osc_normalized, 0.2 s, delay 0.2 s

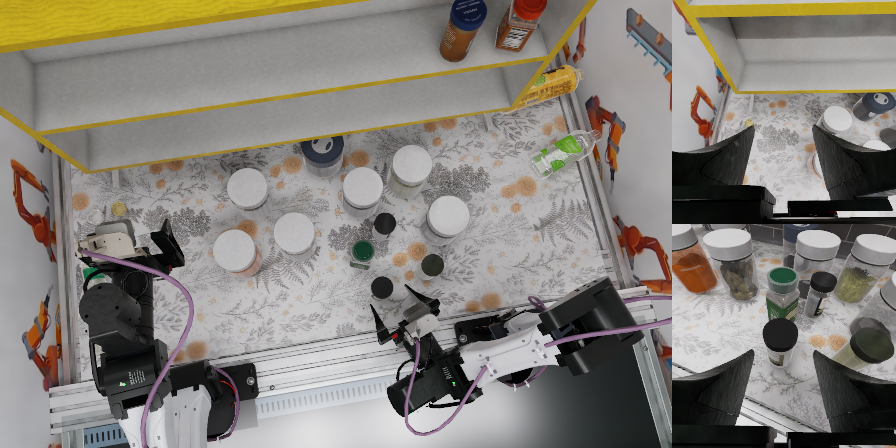R 103 -83 73, 93 33 -15, 33 -94 3, 76. L 274 315 287, 97 -2 -22, -2 -100 0, 77. Camera 36 42 1130, 22 -4 -98, -18 -98 0

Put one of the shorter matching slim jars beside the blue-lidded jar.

[0.023, 0.003, -0.011, -0.004, -0.025, 0.002, -0.61, 0.000, 0.000, 0.000, 0.000, 0.000, 0.000, -0.61]
